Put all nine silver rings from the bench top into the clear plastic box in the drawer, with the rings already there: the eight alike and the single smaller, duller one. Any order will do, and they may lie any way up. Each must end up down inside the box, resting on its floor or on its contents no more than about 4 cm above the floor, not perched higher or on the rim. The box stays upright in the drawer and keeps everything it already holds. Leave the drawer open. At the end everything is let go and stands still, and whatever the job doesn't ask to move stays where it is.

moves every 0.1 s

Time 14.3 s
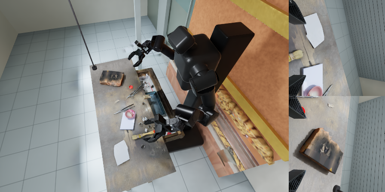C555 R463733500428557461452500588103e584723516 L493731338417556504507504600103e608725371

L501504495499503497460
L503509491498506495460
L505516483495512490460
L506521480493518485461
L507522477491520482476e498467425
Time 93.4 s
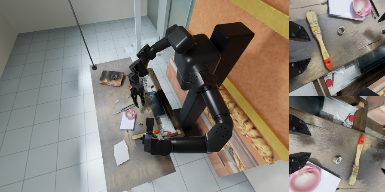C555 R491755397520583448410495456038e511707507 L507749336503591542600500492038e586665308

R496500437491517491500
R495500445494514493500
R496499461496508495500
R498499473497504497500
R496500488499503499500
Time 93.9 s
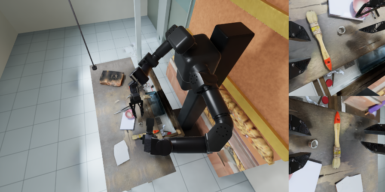C555 R489755376518577438404500472038e515712489 L507749336503591542600500492038e586665308

R500499495e496496498
Re495496501
R498500501
hold
hold
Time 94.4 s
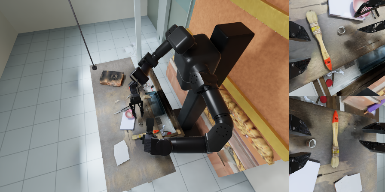C555 R489755375517576438404500473038e514712488 L507749336503591542600500492038e586665308

hold
hold
R501505495500500500505
R503511489500500500505
R506518482
R508524479
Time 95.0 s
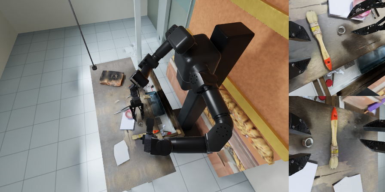C555 R490760371517576438404500473042e515712485 L507749336503591542600500492038e586665308

R507524484e500498489
R506521489e497496493
R499514495
R500509496
R501504497
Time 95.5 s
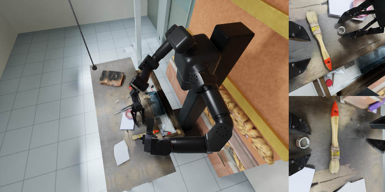C555 R491768366517577438404500473042e516711482 L507749336503591542600500492038e586665308

R501501499
hold
hold
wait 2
R501500499500500500464
R501500499500500500464
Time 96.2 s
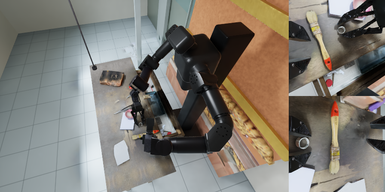C555 R491768366517577438404500473030e516711482 L507749336503591542600500492038e586665308

R501500499500500500473
R500500500500500500480
R500500500500500500480
R500500500500500500480
R500492500
R500484501
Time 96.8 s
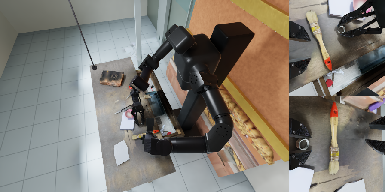C555 R492767366518577438404500473027e515711483 L507749336503591542600500492038e586665308

R501472513501500500490
R500464525502500501490
R500473544503501502490e486492538
R502485559505501502490e490493550
R500497570508501503490
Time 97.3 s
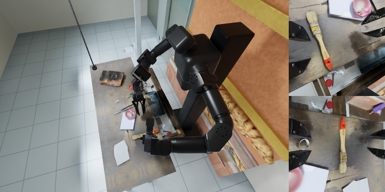C555 R493756386516581443403501474027e511708498 L507749336503591542600500492038e586665308

R503498567507501502490
R504500568508501502490
R504501568508502502490
R504500568509502502490
R505501568509501502490
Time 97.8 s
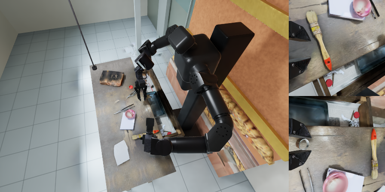C555 R496756420511589455403501476027e513703523 L507749336503591542600500492038e586665308

R505501567509501502490
R507503569510502502490
R508503568509502502490
R509504568509502502490
R510507567509502502490
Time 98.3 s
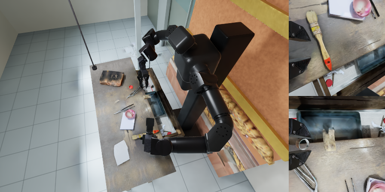C555 R499758454507595470402500479027e522691546 L507749336503591542600500492038e586665308

R511509567508501502490
R512516565508501501490
R512523564508502501490e536465533
R512536549506502500490e528481520
R512546536505501500490
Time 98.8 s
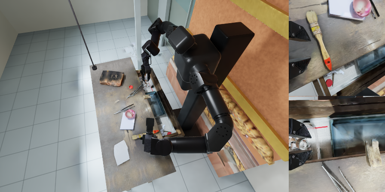C555 R503769482502598480402499481027e536678561 L507749336503591542600500492038e586665308

R510548519503501499490
R508545508
R505536499
R504530498
R502520498
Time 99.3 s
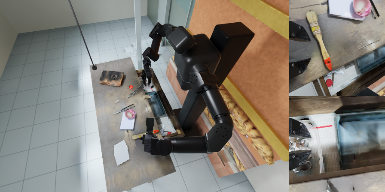C555 R506788484503598482402500482027e539684559 L507749336503591542600500492038e586665308

R502514499
R500507499
R500502500
hold
hold
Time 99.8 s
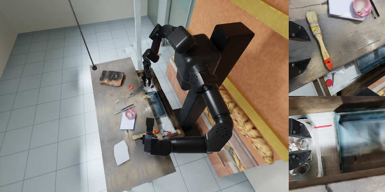C555 R506790484503598482402500482027e539686558 L507749336503591542600500492038e586665308

R499500500500500500514
R499500500500500500512
R499500500501500500510
hold
hold
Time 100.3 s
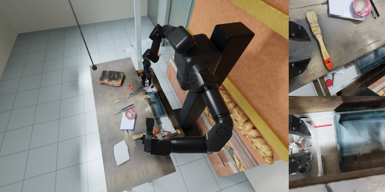C555 R506790484503598483402500482038e539686558 L507749336503591542600500492038e586665308

hold
hold
R500492501
R500484502
R498471505500494502500
R496463507501489503500
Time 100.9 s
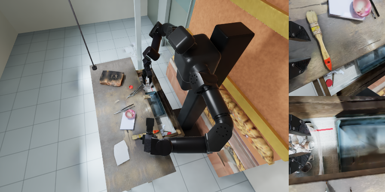C555 R507782485504599484403500476038e539682560 L507749336503591542600500492038e586665308

R495468507503478506500
R495476505504470508500
R500483506506468507500
R498484506506468507500
R498485506505467507500
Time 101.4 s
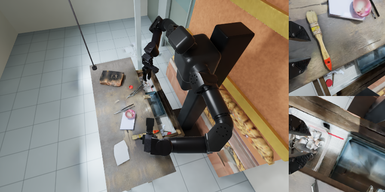C555 R505771487498600492430493429038e539672564 L507749336503591542600500492038e586665308

R497486507505467507500
R496487509505468507500
R495487510505468507500
R492486513506468508500
R491485513505468508500
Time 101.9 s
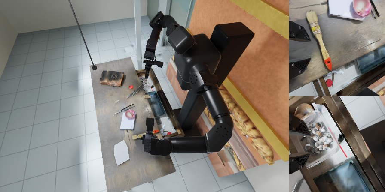C555 R504765491489599497485495401038e540664566 L507749336503591542600500492038e586665308

R491487514504473507500
R489489515504478506500
R493494509502489504500
R495497503500498502500
hold
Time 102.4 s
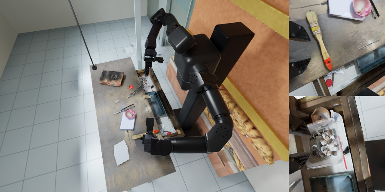C555 R502761496483599497510499400038e541659566 L507749336503591542600500492038e586665308

hold
hold
hold
hold
hold
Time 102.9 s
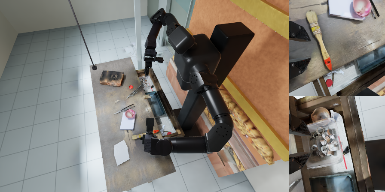C555 R502761496483599497510498400038e541659566 L507749336503591542600500492038e586665308

hold
hold
hold
hold
hold
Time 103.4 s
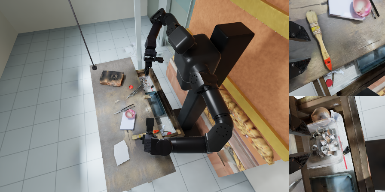C555 R502761496483599497510498400038e541659566 L507749336503591542600500492038e586665308

hold
hold
hold
hold
hold
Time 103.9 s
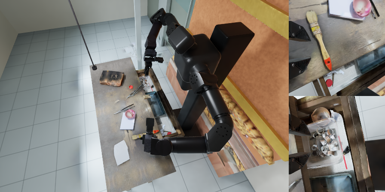C555 R502761496483599497510498400038e541659566 L507749336503591542600500492038e586665308

done
